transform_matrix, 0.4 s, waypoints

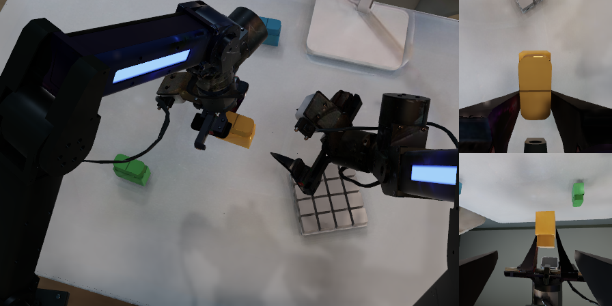R 330 -97 224, 35 78 -51, -92 39 -3, 84. L 353 14 184, -3 -10 -99, -97 23 0, 30. Camera -25 -47 956, 39 6 -92, 14 -99 0
right matrix: -0.181 -0.919 0.349 0.330 -0.480 0.393 0.784 -0.097 -0.858 -0.026 -0.512 0.224; gripper: 0.084
left matrix: -0.232 -0.972 -0.028 0.353 -0.968 0.233 -0.097 0.014 0.100 0.005 -0.995 0.184; gripper: 0.030

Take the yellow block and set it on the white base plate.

right matrix: -0.117 -0.972 0.202 0.334 -0.440 0.233 0.867 -0.068 -0.890 0.013 -0.455 0.197
left matrix: -0.231 -0.973 -0.025 0.353 -0.968 0.232 -0.098 0.013 0.101 0.002 -0.995 0.185; gripper: 0.000
